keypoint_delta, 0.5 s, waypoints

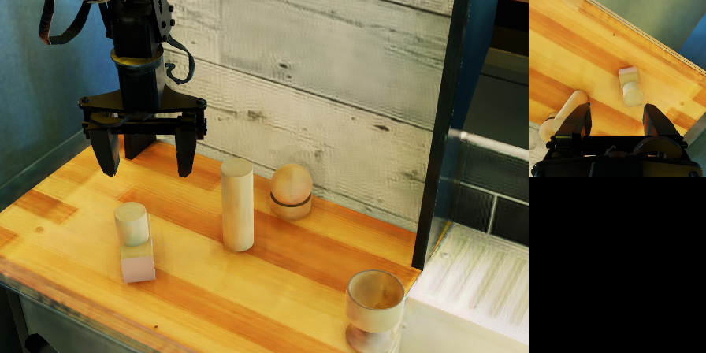R -97 400 553, 0 100 2, -100 0 2, 55. Camera 524, 0 61 80, 100 0 0

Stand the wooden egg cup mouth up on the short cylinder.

R647489435505499486498501506
